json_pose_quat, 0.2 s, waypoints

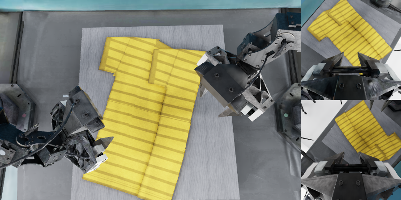R -18 -128 236, -31 36 -88, 76 65 0, 51. L -64 114 177, 32 -50 -81, -82 -57 2, 51. Camera -176 -11 790, 29 3 -96, 1 -100 -2
{"right": {"position": [-0.018, -0.128, 0.236], "rotation": [0.222, -0.409, -0.880, -0.102], "gripper": 0.051}, "left": {"position": [-0.064, 0.114, 0.177], "rotation": [0.153, 0.844, -0.437, 0.272], "gripper": 0.051}}

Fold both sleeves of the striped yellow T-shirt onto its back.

{"right": {"position": [-0.023, -0.108, 0.231], "rotation": [0.230, -0.395, -0.884, -0.104]}, "left": {"position": [-0.024, 0.125, 0.167], "rotation": [0.122, 0.874, -0.381, 0.275]}}
